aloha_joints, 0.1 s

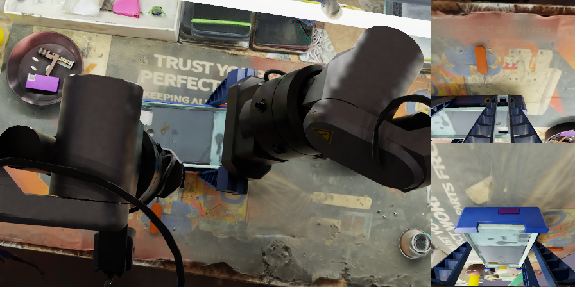R joints -93 -57 83 -102 71 -52 -122, 362 20 17, -2 50 -87, -100 -4 0, 88. L joints -111 61 -91 -125 -83 -70 -1, 309 101 23, 8 0 -100, -6 100 0, 15. Camera 206 -12 789, 19 3 -98, 14 -99 0
[-1.938, 1.057, -1.596, -2.176, -1.443, -1.220, -0.010, 0.15, -1.629, -0.990, 1.448, -1.775, 1.237, -0.903, -2.128, 0.87]

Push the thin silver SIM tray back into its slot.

[-1.954, 1.056, -1.604, -2.265, -1.524, -1.218, -0.128, 0.28, -1.628, -0.990, 1.448, -1.776, 1.237, -0.903, -2.130, 0.75]
